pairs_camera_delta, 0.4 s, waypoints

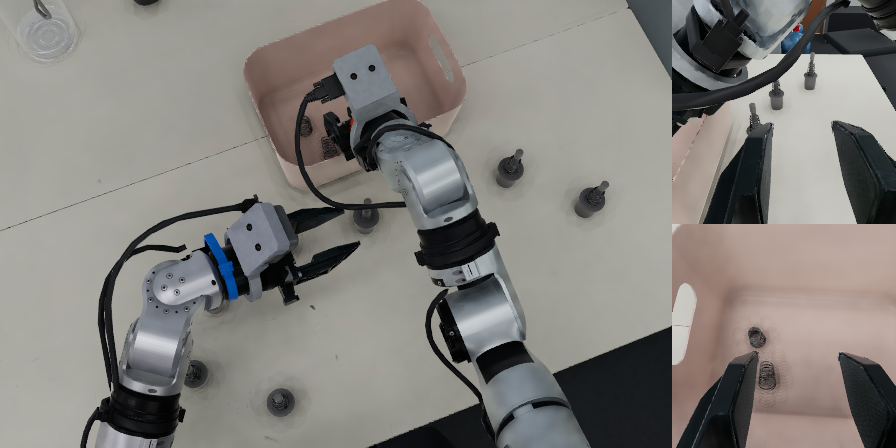R 17 -128 932, -32 -38 87, 90 -42 14, 48. L 5 7 823, 90 -32 29, 41 86 -30, 33. Camera 954, 0 -31 -95

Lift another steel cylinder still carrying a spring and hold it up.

R: position x=+63 y=+29 z=-53 rotation rx=+10.7 ry=-8.6 rz=-5.7 grip=+1 | L: rotation rx=+0.0 ry=+0.1 rz=+0.0 grip=+1
